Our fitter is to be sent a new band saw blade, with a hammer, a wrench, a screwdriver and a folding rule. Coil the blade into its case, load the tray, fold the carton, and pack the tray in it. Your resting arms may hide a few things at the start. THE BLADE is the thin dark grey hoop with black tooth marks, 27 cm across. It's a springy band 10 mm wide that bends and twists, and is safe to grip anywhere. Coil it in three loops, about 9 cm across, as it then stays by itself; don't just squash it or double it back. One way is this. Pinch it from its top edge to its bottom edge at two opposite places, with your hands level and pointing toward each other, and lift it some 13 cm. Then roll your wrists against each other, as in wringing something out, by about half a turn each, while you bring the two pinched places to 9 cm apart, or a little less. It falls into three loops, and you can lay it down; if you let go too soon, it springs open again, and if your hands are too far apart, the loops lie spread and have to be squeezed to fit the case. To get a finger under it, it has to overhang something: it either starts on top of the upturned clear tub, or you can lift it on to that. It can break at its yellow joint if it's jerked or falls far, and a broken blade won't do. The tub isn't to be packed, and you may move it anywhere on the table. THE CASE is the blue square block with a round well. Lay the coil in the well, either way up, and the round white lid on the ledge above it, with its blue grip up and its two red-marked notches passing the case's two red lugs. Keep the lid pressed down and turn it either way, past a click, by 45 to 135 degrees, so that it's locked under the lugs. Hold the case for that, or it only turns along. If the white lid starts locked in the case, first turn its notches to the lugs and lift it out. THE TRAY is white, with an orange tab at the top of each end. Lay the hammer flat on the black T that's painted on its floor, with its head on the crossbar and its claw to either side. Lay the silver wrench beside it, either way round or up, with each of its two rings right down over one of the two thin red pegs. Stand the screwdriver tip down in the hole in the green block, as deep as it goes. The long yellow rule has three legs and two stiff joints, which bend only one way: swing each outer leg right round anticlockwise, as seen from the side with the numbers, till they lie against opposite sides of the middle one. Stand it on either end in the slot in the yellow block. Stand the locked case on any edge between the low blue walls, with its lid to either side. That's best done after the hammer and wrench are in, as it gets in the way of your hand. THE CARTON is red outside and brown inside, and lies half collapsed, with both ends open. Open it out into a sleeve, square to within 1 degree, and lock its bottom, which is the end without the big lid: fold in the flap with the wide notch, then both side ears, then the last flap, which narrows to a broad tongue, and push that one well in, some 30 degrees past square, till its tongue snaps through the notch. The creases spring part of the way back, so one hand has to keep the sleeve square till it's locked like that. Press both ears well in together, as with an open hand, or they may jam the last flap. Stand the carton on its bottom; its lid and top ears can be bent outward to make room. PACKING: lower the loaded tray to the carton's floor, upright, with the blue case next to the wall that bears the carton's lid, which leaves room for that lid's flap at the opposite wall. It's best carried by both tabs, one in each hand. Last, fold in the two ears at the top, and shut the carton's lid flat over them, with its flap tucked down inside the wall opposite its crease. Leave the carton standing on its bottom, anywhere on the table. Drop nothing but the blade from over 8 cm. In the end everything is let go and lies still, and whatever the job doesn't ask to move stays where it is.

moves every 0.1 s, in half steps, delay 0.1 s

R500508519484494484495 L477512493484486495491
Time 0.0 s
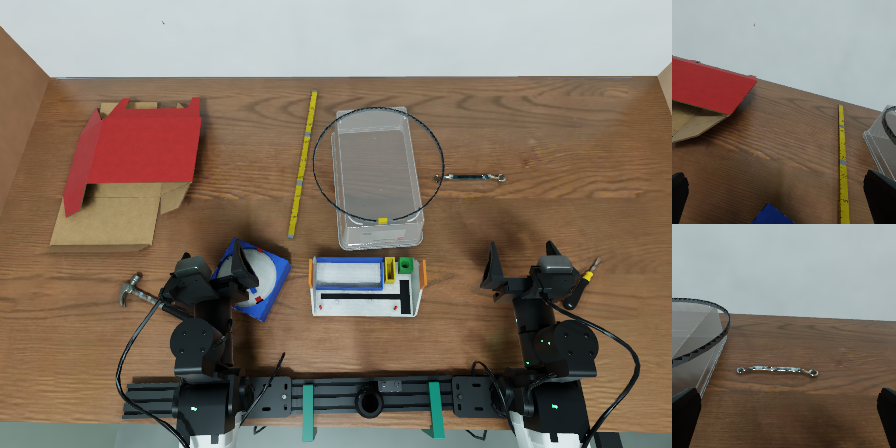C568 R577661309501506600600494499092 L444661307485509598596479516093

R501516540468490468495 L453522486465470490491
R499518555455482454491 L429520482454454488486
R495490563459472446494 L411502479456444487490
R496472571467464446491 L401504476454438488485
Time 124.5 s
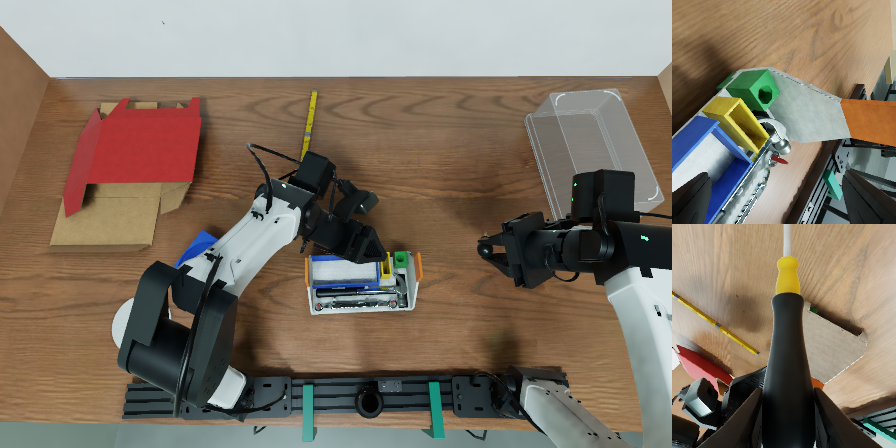C568 R557657306447581526524544413025 L516676308574565483555426460069

R364416522429518559490
R368418521425516554490
R397448513439514544490
R427476507454512534490
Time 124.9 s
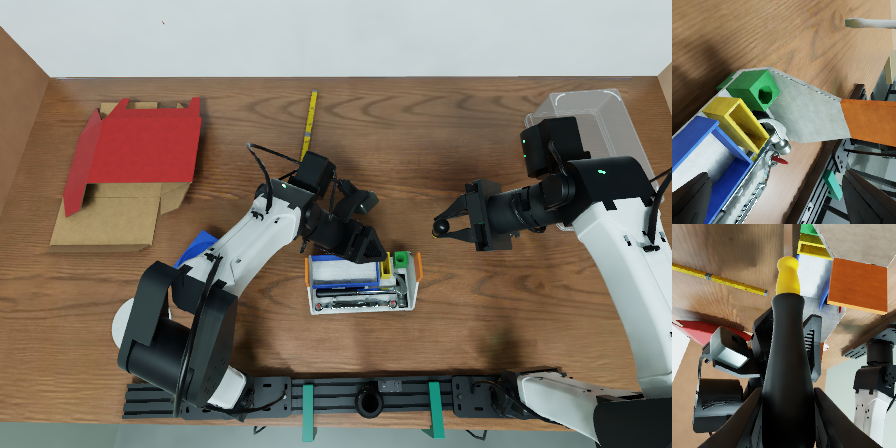C568 R537647311429570504510516402025 L516676308574565483555426460069

R458510499470508523490
R475530500484504516490
R485532492486502509490
R489522487485500507490
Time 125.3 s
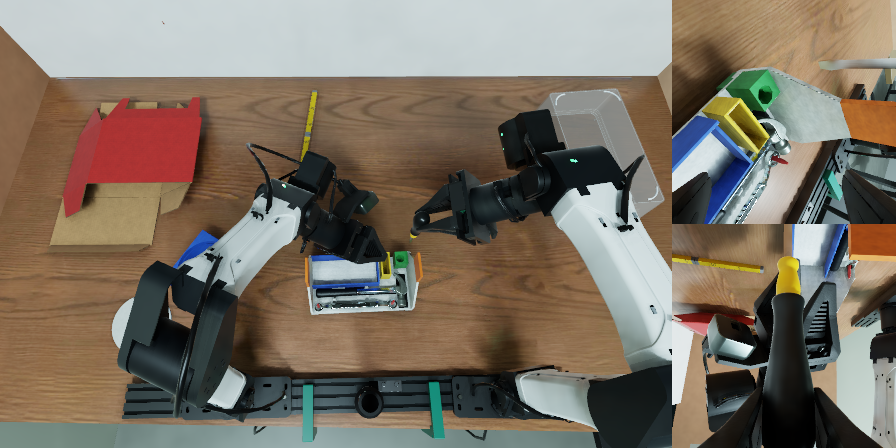C568 R531648312423563500505505400025 L516676308574565483555426460069

R490508489490498508490
R491506490492498507490
R491508490492498507490
R491508490492498507490
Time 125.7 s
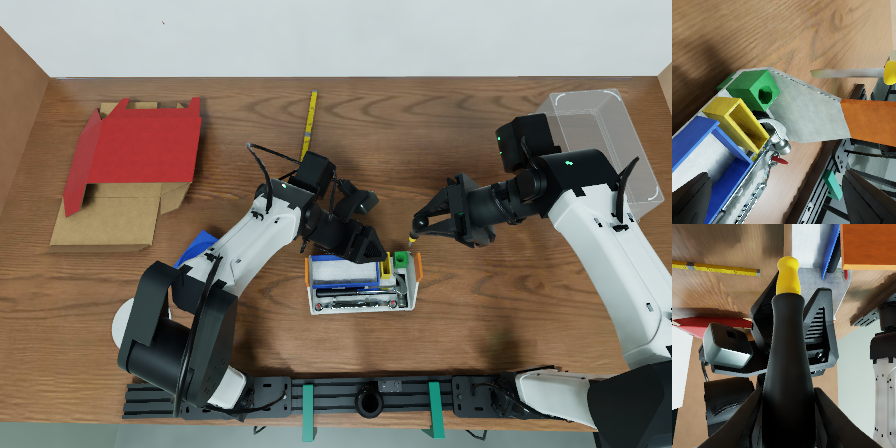C568 R531649312422563499504503400025 L516676308574565483555426460069

R491508490492498507490
R491506490494498506490
R491506490494498506490
R491504492493498504490
R492504494495498504490
R494504494495498504490
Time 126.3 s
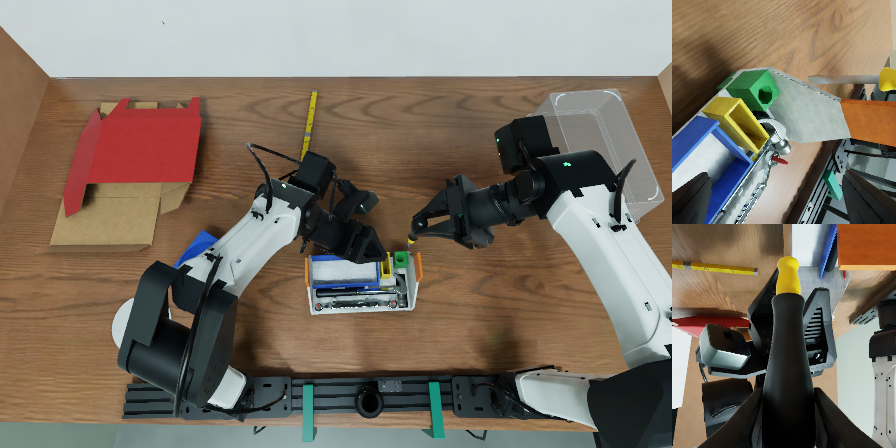C568 R530649312422562498504502400025 L516676308574565483555426460069

R494504494495498504490
R494504496495498504490
R494504494495498504490
R494504494495498504490
R494502494495498504490
R494502494495498504490
R494502494
R494502494
R494502496
R496502495
R496502495
R498502494
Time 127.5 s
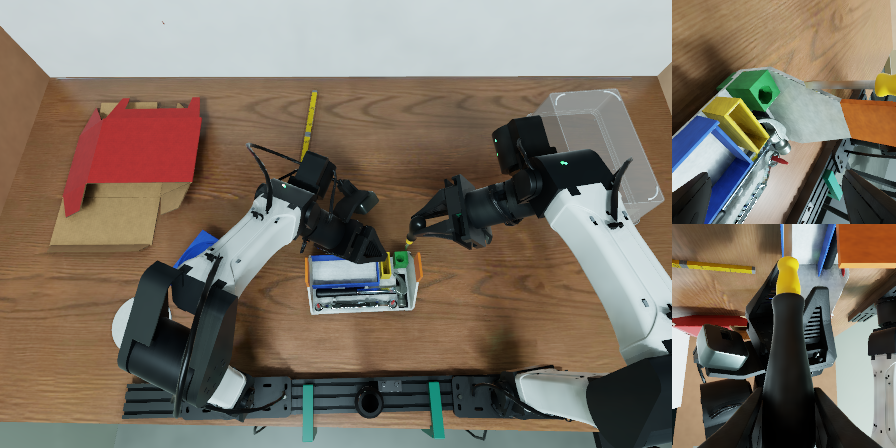C568 R530650311421561497505501400025 L516676308574565483555426460069

R499502496
R499502496
R499502496
R497512492
R496524489
R496530487
R496526489
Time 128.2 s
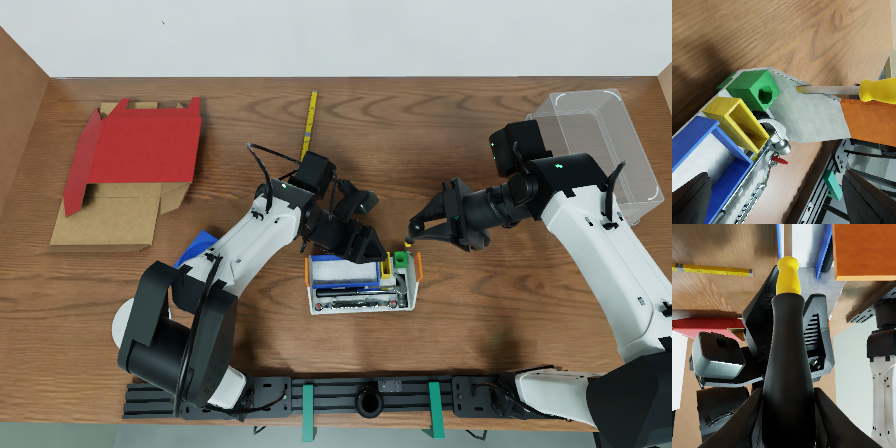C568 R529652311421561496505500400025 L516676308574565483555426460069

R497512491
R497508492
R498506494
R501506496
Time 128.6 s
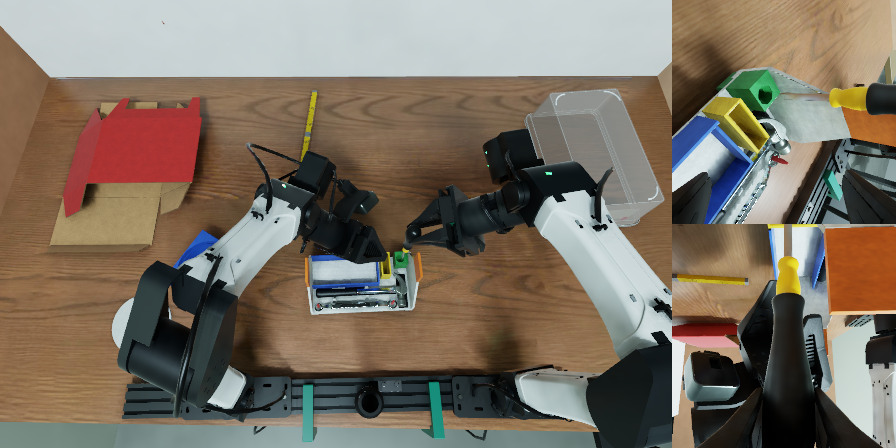C568 R529656310421561495505499400025 L516676308574565483555426460069

R501506496
R499508496
R501508496
R501502496
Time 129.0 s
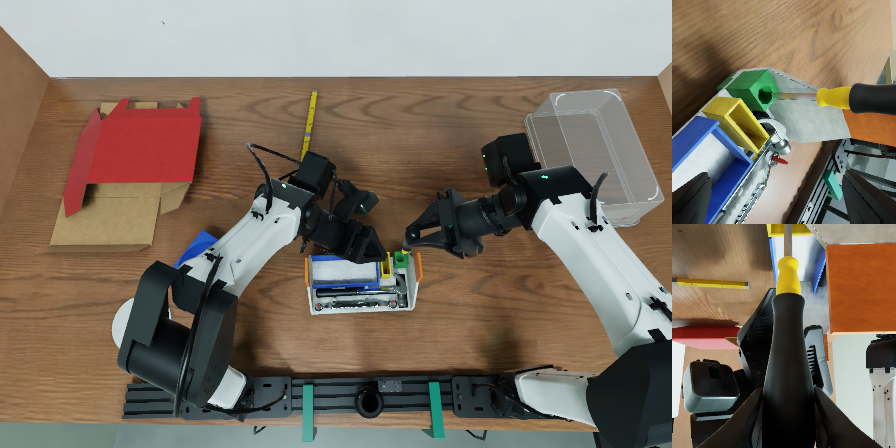C568 R529659310421561495505499400025 L516676308574565483555426460069

R499498496
R499496498
R499496496
R499494496
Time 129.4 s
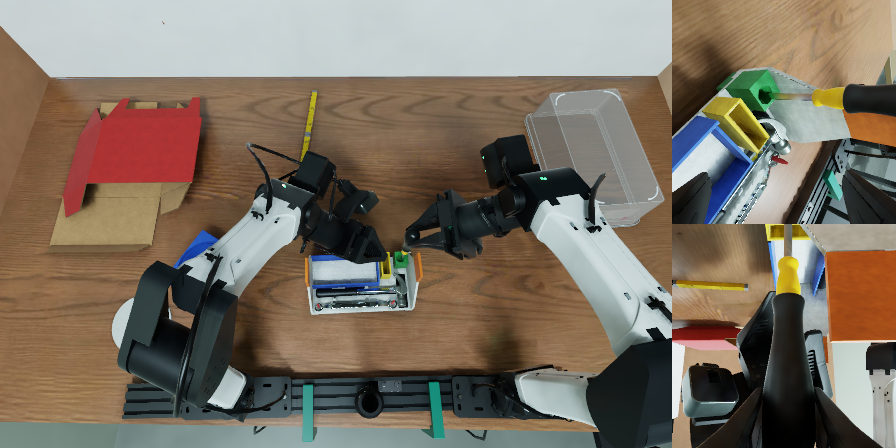C568 R529659310421561495505499400025 L516676308574565483555426460069

R501494496
R501494496
R499494496
R499494496
R501494496
R501494496
R499494496
R499494496
R501494496
R501494496
R499494496
R499494496
R501494496
R501494496
R499494496
R499494496
R501494496
R501494496
R501494496
R501494496
R499494496
R499494498
R499494498
R499494498
R500494500
R500498500
R501502502
R501508502
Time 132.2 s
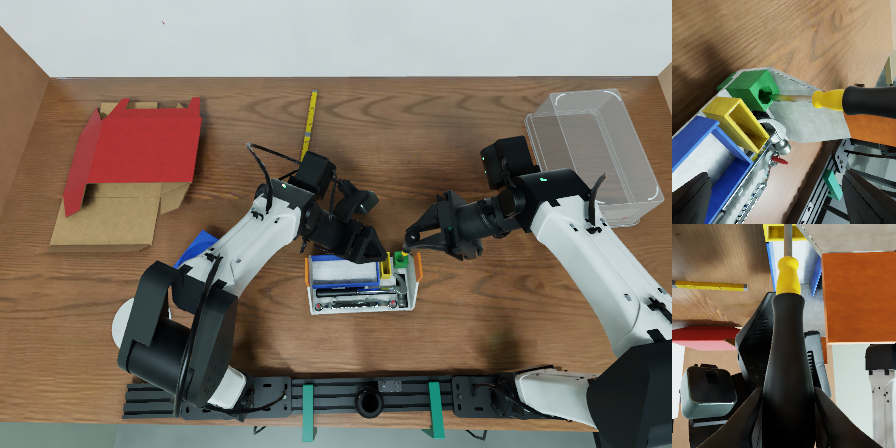C568 R529660310421561495505499400025 L516676308574565483555426460069

R501512502
R501514502
R501516502
R501514502
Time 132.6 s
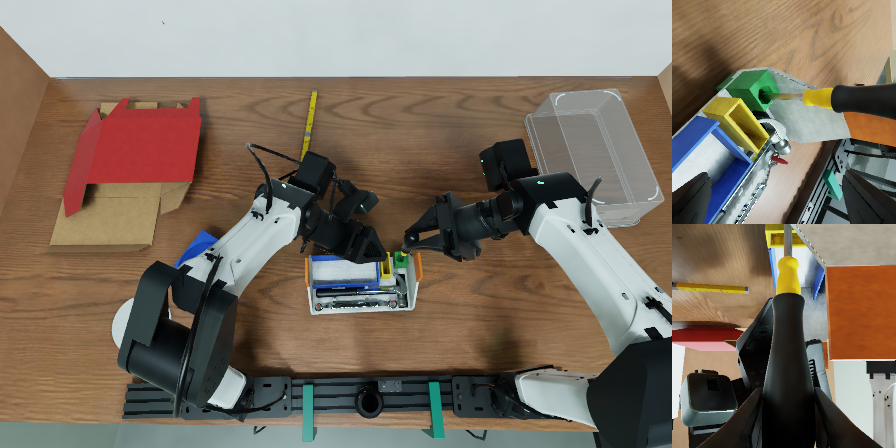C568 R529661310421561496505500400025 L516676308574565483555426460069

R502510499
R501506502
R501504502
R501504502
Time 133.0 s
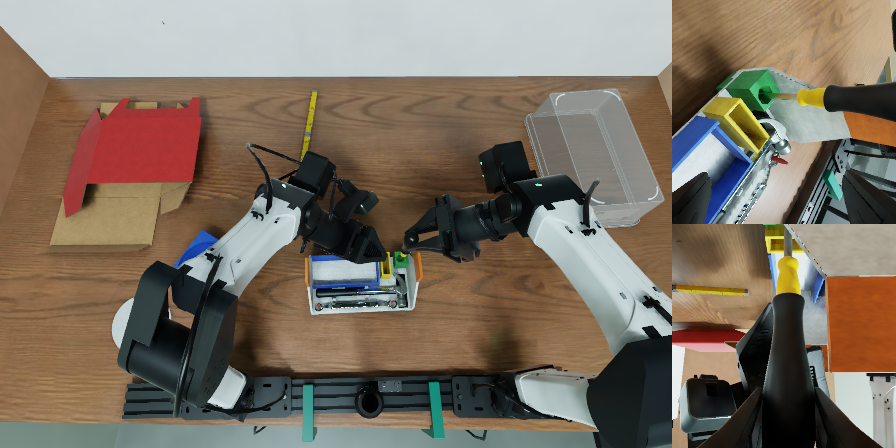C568 R529662310421561496505500400025 L516676308574565483555426460069

R501504502
R501504502
R501504502
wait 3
R501502502500500500514 L487476506
R500502500500500500514 L473454513
R500502500500500500512 L461438540509498501500
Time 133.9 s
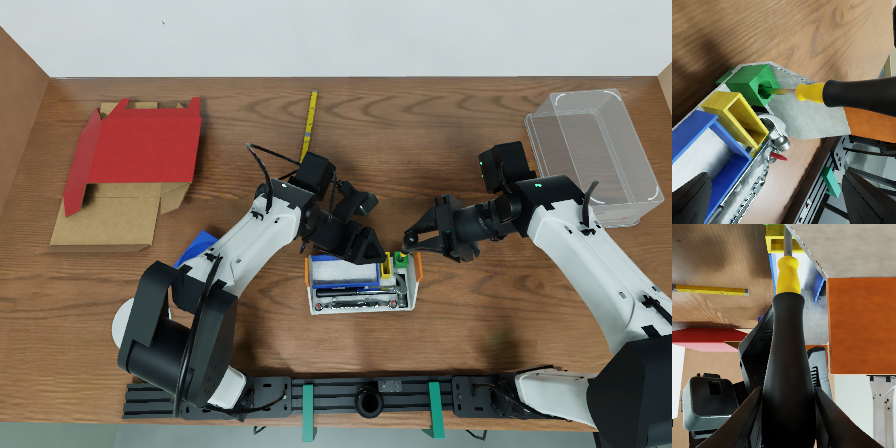C568 R529663310421561496505500400032 L515676306573565480556426463069

L451428573522496503500
R500478500 L441464602537490517492
R497454499 L433506621547482533492
R499434509510494499500 L422538633549474545490
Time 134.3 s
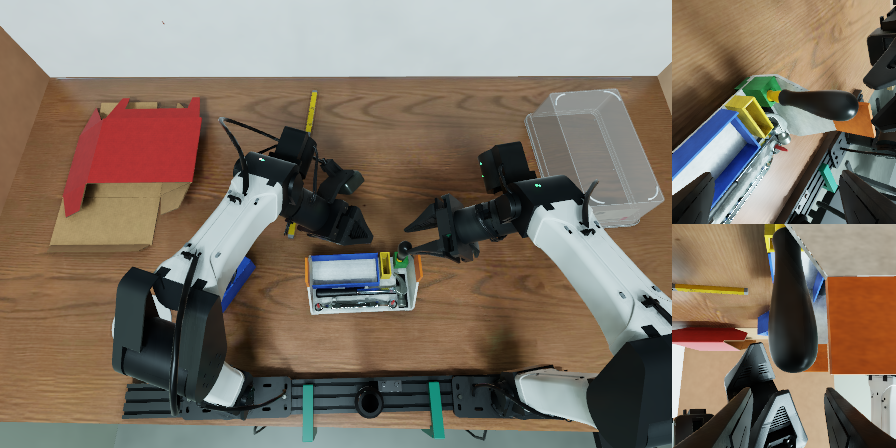C568 R529662309421561495505498400038 L508668316572569489560431459064

R501418523523488501500 L413548638546466550493
R509434533542476501500 L408552642544456551490
R517458539555466501500 L403550640542450551493
R528478546565454499500 L399556633537442549491
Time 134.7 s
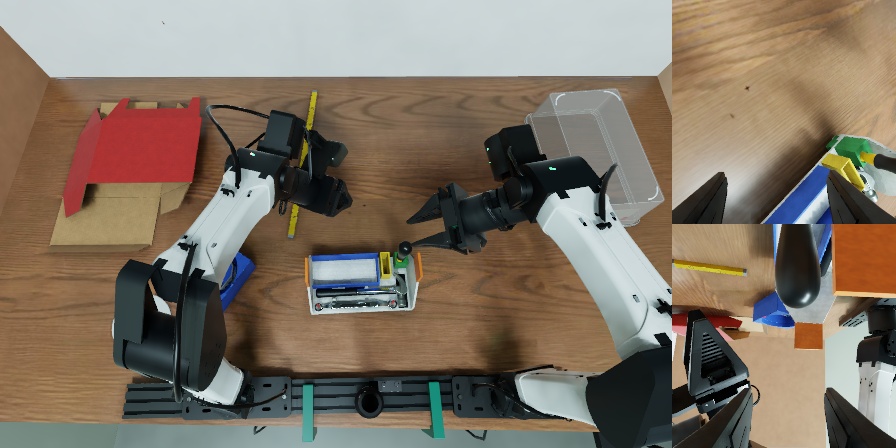C568 R529653310421561494512506401038 L499673338556580522577458452051

R535484549575448498500 L392568624532438546493
R537486553584442500500 L388574619531434542490
R538486553588440498500 L385572618532430540493
R538490553588438498500 L403576589521442531495
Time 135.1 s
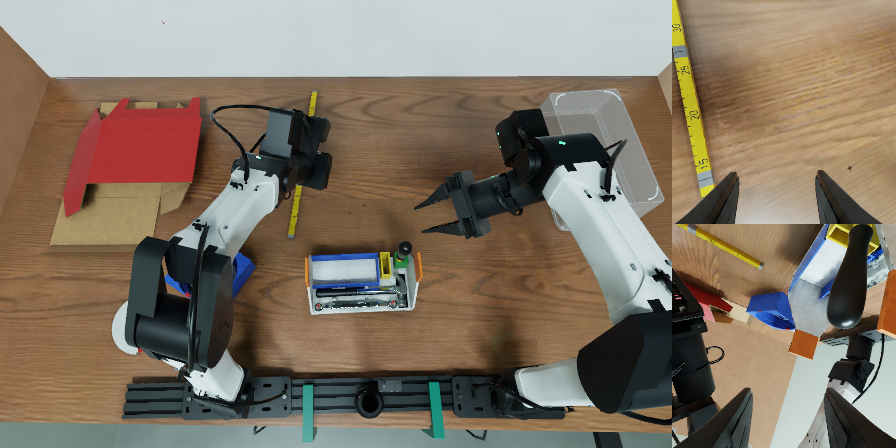C568 R533652317421561494534535413038 L489679360532577555593484467039

R540494552589438496500 L420582558510456524500
R542498551589438496500 L441564526501470516500
R544500549587438496500 L454538509497478511500
R545504548587436496500 L464516506498484507500
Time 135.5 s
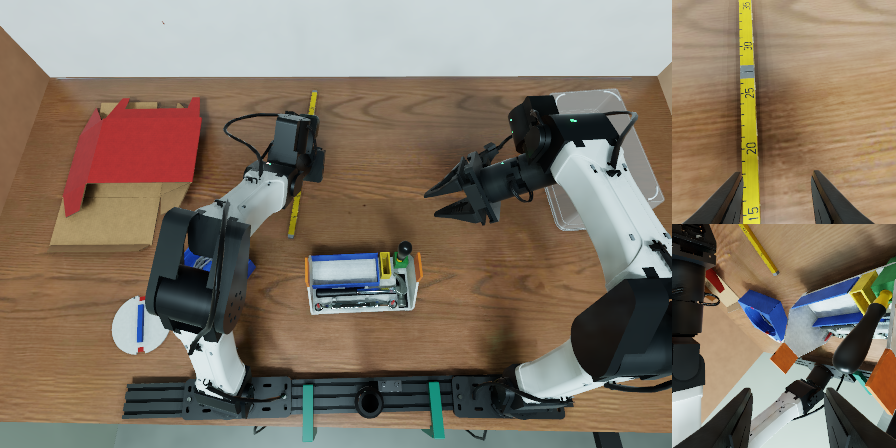C568 R539653324422562495554563444038 L482689369515574565598495483036

R545508548587436496500 L470510506500488506500
R545512548587434496500 L472510505499490504500
R547514548587434496500 L472510505499490504500
R547518548587434496500 L474510504499490504500
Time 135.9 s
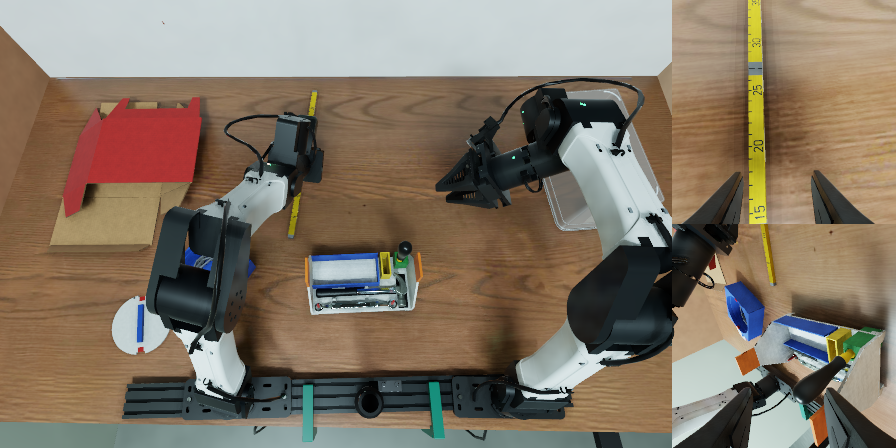C568 R545656330422563496563577489038 L481689369513575565599496484036

R549522545585434495500 L474510504499490504500
R548522543583434496500 L474510504499490504500
R548524543583434496500 L474510504499490504500
R549524545583434498500 L474510504499490504500
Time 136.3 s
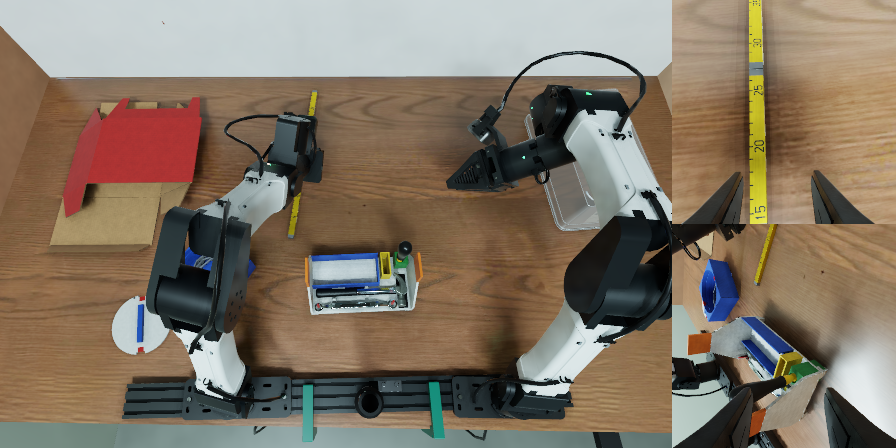C568 R551661336423564496558573536038 L481689369513574566599497485036

R550524542583434498500 L478510503499492503500
R550524542583434496500 L485512501499494503500
R550524542583434496500 L494510500
R548524543583432496500 L497508499
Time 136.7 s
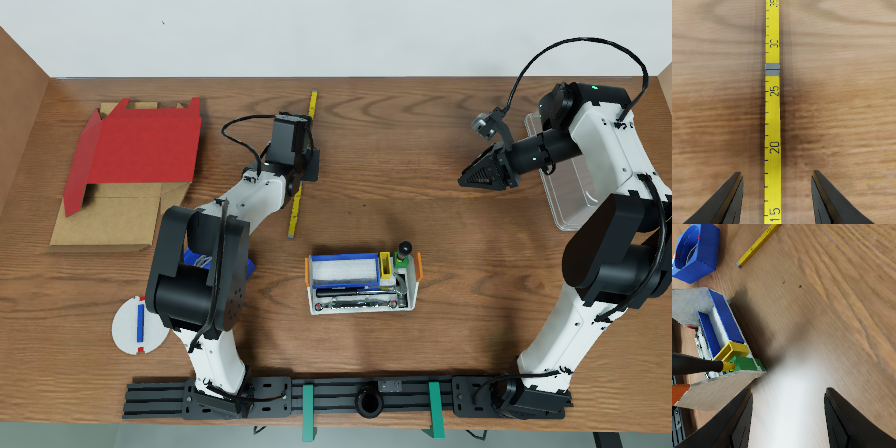C568 R558666343423564497540552575038 L478689370509574566599498488036

R548526543581432496500 L497506499
R549528541579434497500 L499506498
R549528539579436497500 L499506498
R536516526558454496500 L499506498
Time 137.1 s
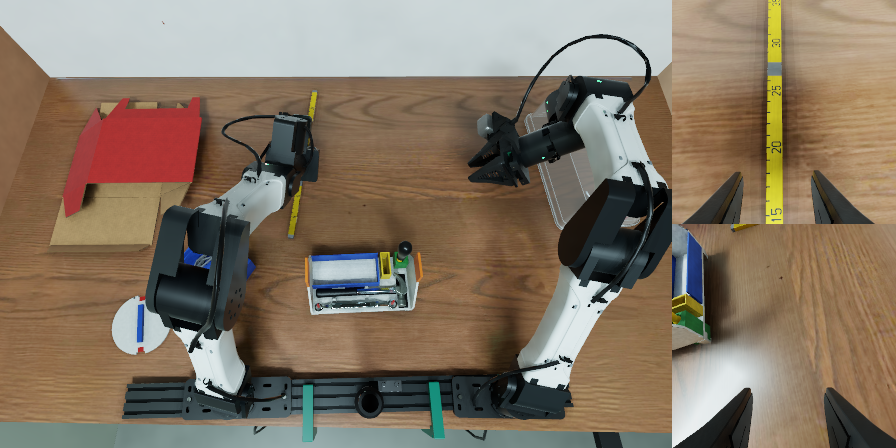C568 R564672349424565497513520597038 L478690370509574566599498489036

R521504514537472496500 L499506498
R513494506520484496500 L499506498
R511492507511492496500 L500504500
R511494507507496496500
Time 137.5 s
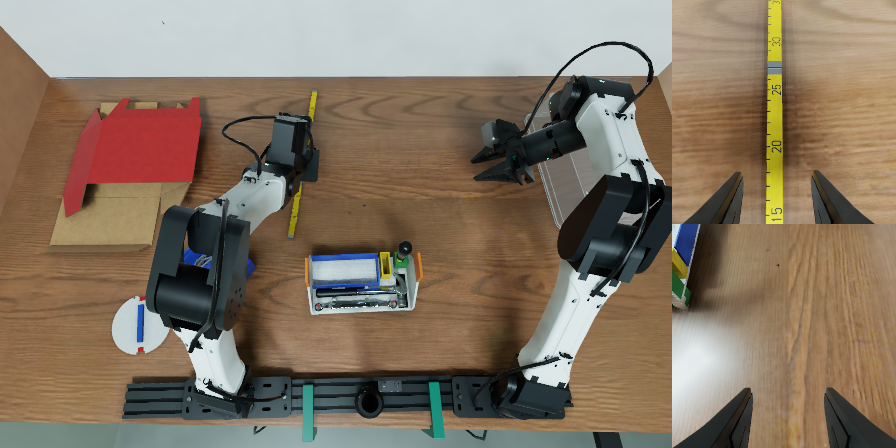C568 R566674351424565498498502600038 L478690370509574566599498489036

R510496505
R510496505
R510496505
R510496505
R510496505
R509496503
R511498503
R509498503
R509496503
R509496503
R509496503
R509498503
R509498503
R509496503
